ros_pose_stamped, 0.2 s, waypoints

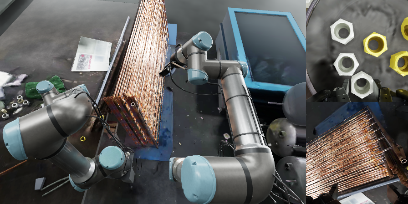R 457 31 361, 26 43 -87, -86 50 -1, 87. L 278 648 27, 0 0 -100, 85 53 0, 48. Camera -164 45 1037, 51 4 -86, 11 -99 2
right_pose: {position: {x: 0.4571, y: 0.0310, z: 0.3605}, orientation: {x: -0.482, y: 0.837, z: 0.127, w: 0.226}}
right_gripper: {position: 0.0874}
left_pose: {position: {x: 0.2780, y: 0.6476, z: 0.0274}, orientation: {x: 0.483, y: 0.875, z: 0.001, w: 0.001}}
left_gripper: {position: 0.0476}

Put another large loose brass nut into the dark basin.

right_pose: {position: {x: 0.4571, y: 0.0310, z: 0.3607}, orientation: {x: -0.483, y: 0.837, z: 0.127, w: 0.226}}
left_pose: {position: {x: 0.2686, y: 0.6503, z: 0.0665}, orientation: {x: 0.495, y: 0.869, z: 0.001, w: 0.001}}
left_gripper: {position: 0.0470}
